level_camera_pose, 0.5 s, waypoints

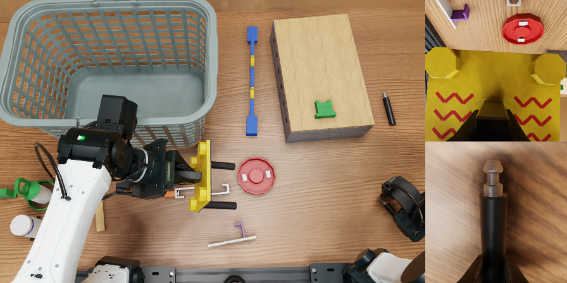R 419 882 112, -1 100 0, 81 1 59, 14. L -72 684 174, 70 71 -2, -3 5 100, 17. Camera 895, -3 94 34, 100 4 0
R605720278499600500581501559014 L482671294570571498497505600017

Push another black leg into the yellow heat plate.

R609711282499600500583500555000 L482671294570571498497505600000
